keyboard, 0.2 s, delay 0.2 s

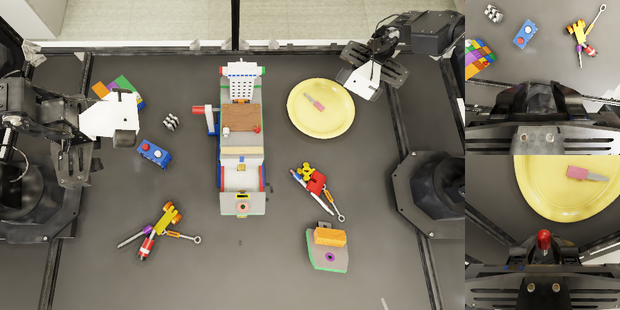R 326 633 409, 6 100 8, -81 0 58, 22. L -255 500 163, 1 100 0, 20 0 -98, 39. Camera 684, -1 95 32, 100 1 0

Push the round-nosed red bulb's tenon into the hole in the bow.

R> a33 r6 w5 k8 e19 j2 x22 L> x1
